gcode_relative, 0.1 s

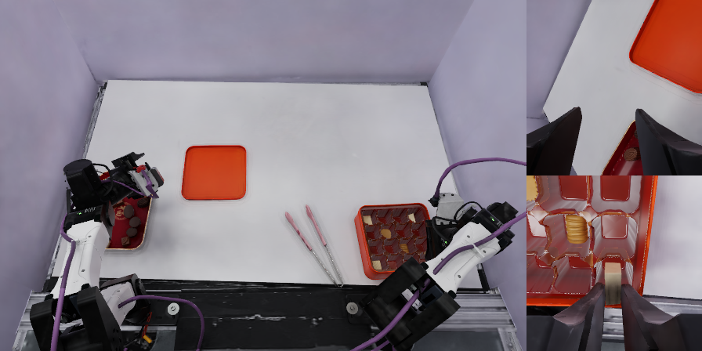R 110 -416 74, 36 3 -93, 6 -100 -1, 13. L 317 289 168, 77 -56 -30, -58 -45 -68, 50. Camera -186 -1 951, 52 0 -86, -1 -100 0

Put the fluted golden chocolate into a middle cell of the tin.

T1 G91 G1 X0.2 Y0.6 Z-4.3 A0.0 B0.1 C0.3 S0.0
T2 G91 G1 X0.0 Y0.0 Z0.0 A0.0 B0.0 C0.0 S49.6
